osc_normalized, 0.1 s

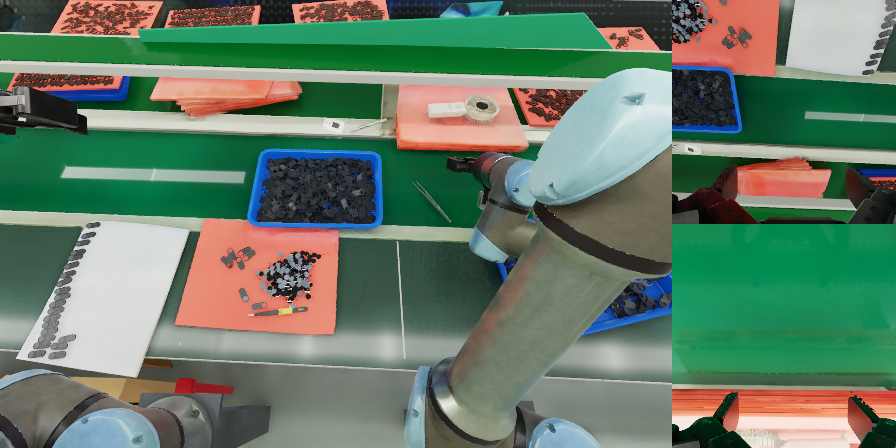R 631 -343 52, 71 -2 -70, 3 100 0, 88. L 381 368 433, 50 1 -87, -3 100 0, 88. Camera 79 -9 755, 46 2 -89, 2 -100 -1

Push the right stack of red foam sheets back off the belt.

[0.067, 0.004, -0.082, 0.000, 0.000, 0.000, -1.00, 0.000, 0.000, 0.000, 0.000, 0.000, 0.000, -1.00]
